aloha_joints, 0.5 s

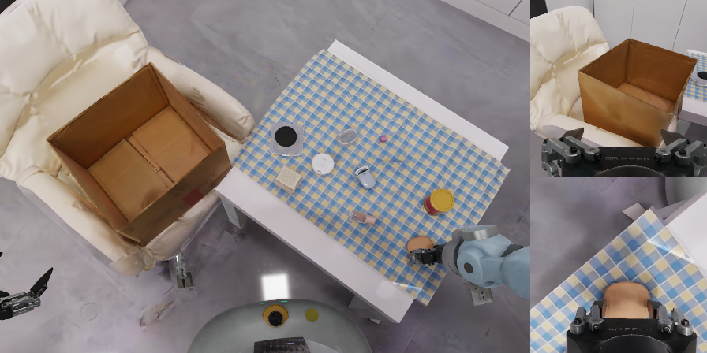R joints -90 -36 5 129 -62 8 -15, 253 -378 16, 17 2 -98, -13 99 -1, 56. L joints 132 -51 -111 -122 -55 33 50, 294 454 257, 75 -32 -59, -38 -93 2, 104. Camera 171 18 1075, 28 -3 -96, -10 -99 0
[2.309, -0.887, -1.941, -2.121, -0.962, 0.571, 0.864, 1.00, -1.566, -0.620, 0.093, 2.246, -1.075, 0.134, -0.267, 0.54]

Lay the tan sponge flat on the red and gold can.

[2.309, -0.887, -1.941, -2.121, -0.962, 0.571, 0.864, 1.00, -1.306, -0.844, -0.043, 2.338, -0.980, 0.195, -0.104, 0.14]
